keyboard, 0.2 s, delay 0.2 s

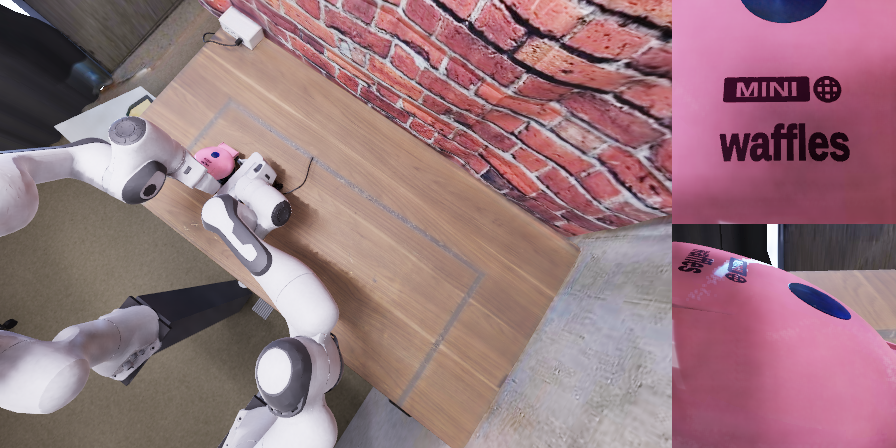R -334 845 284, -68 48 56, 64 1 77, 77. L -417 795 259, -1 100 -1, 83 0 -56, 61. Camera 899, 0 99 14, 100 0 0

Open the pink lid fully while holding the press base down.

R> r1 s1 L> x1
